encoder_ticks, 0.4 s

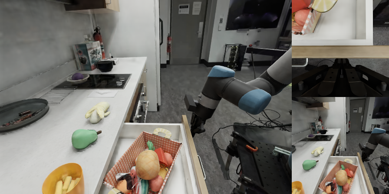R joints -218 -86 148 -161 -77 -54, 389 -64 125, 25 8 -97, 30 -95 0, 1. Camera 372 459 566, 36 -81 -46, -92 -38 -5
-429,1072,3736,215,1167,1428,1

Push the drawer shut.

-399,1130,3711,139,1204,1467,0
